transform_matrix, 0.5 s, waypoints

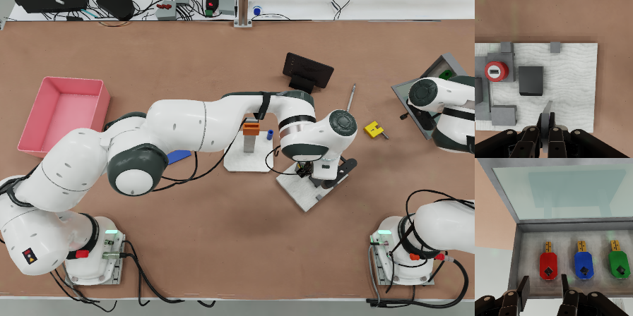R 410 -704 228, 28 -76 -58, 94 35 -1, 42. L 213 -212 105, 0 0 -100, -63 77 0, 8. Camera -96 30 1036, 36 0 -93, 0 -100 0
right matrix: -0.210 0.935 0.285 0.410 0.538 0.354 -0.765 -0.704 -0.816 -0.008 -0.578 0.228; gripper: 0.042
left matrix: -0.773 -0.635 0.002 0.213 -0.635 0.773 -0.001 -0.212 -0.001 -0.002 -1.000 0.105; gripper: 0.008

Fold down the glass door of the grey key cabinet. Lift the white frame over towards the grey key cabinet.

right matrix: -0.206 0.934 0.291 0.414 0.535 0.357 -0.766 -0.714 -0.819 -0.002 -0.574 0.220
left matrix: -0.774 -0.634 -0.001 0.213 -0.634 0.774 -0.001 -0.212 0.001 0.000 -1.000 0.104; gripper: 0.036
